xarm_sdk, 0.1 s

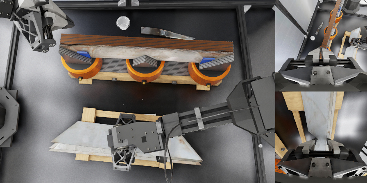R -87 19 38, -2 0 -100, -99 11 2, 44. L 196 149 264, 23 -62 -75, -96 -27 -8, 0. Camera -129 -23 805, 26 1 -97, -1 -100 -1
right.set_servo_cartesian([-87.0, 19.3, 37.7, 179.1, -0.1, -96.4])
right.set_gripper_position(568)
left.set_servo_cartesian([196.3, 149.2, 264.2, -173.9, -40.9, -78.5])
left.set_gripper_position(0)

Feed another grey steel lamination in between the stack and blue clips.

right.set_servo_cartesian([-87.4, 20.3, 73.4, 187.0, 0.8, -97.4])
right.set_gripper_position(395)
left.set_servo_cartesian([196.3, 149.2, 264.0, -173.9, -40.8, -78.5])
